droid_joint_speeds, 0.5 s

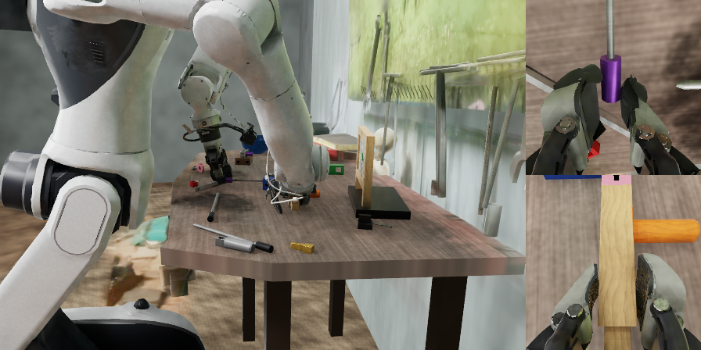R joints -3 -62 -49 -75 -24 -19 -26, 404 -22 23, 10 86 -50, 99 -12 0, 28. L joints -16 -76 57 -127 -90 36 37, 230 127 30, 24 -2 -97, -11 -99 -1, 13. Camera 214 -1083 336, 10 97 -24, 99 -11 0

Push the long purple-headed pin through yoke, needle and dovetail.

[0.00, 0.00, 0.00, 0.00, 0.00, 0.00, 0.00, 1.00, -0.04, 0.00, 0.00, 0.07, 0.05, -0.01, -0.13, 1.00]
